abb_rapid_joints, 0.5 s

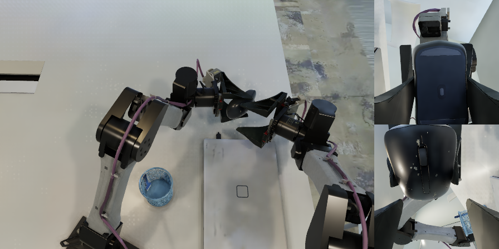R joints 13 130 86 18 -64 80, 455 52 139, 17 97 -19, -27 -14 -95, 86. L joints 0 131 71 56 60 -103, 495 65 136, 49 -87 -4, 27 11 96, 62. Camera 41 16 807, 42 22 -88, 46 -89 0
T_ROB_R: MoveAbsJ [13.4,129.9,85.6,17.8,-64.4,79.9], vmax, fine, tool0;
T_ROB_R: g_MoveTo 86.2;
T_ROB_L: MoveAbsJ [-0.2,131.1,70.8,55.8,60.3,-102.5], vmax, fine, tool0;
T_ROB_L: g_MoveTo 62.4;

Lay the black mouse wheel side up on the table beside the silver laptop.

T_ROB_R: MoveAbsJ [9.3,132.6,88.3,21.5,-64.5,83.9], vmax, fine, tool0;
T_ROB_R: g_MoveTo 86.9;
T_ROB_L: g_MoveTo 22.0;
